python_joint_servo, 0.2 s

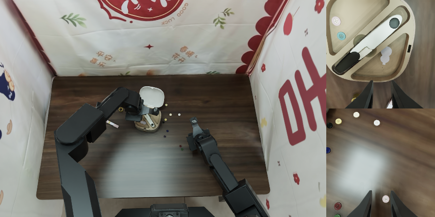R joints -17 20 30 -99 -23 -11 69, 458 -131 42, 54 20 -82, 37 -93 1, 23. L joints 76 -18 -95 51 55 -61 -54, 532 121 76, -1 -4 -100, -99 15 0, 22. Camera 56 24 1254, 40 -2 -91, -2 -100 1
right.servo_j([-0.297, 0.346, 0.526, -1.731, -0.397, -0.189, 1.200])
right.gripper.move(0.023)
left.servo_j([1.322, -0.312, -1.658, 0.883, 0.961, -1.058, -0.938])
left.gripper.move(0.022)

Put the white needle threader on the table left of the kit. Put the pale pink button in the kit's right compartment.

right.servo_j([-0.270, 0.345, 0.523, -1.687, -0.401, -0.187, 1.160])
right.gripper.move(0.024)
left.servo_j([1.318, -0.285, -1.671, 0.906, 1.001, -1.012, -0.992])
